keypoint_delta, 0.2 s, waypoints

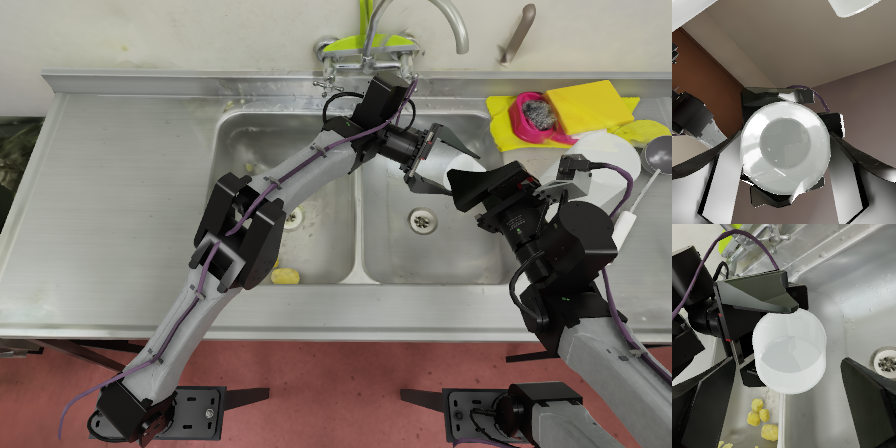R 222 532 296, -19 20 96, 75 66 1, 87. L 213 549 323, 92 20 -34, 38 -63 67, 65. Camera 864, 0 92 39, 100 0 0

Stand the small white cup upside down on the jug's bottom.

R498503510504496502503497502 L500500500498503497502497503
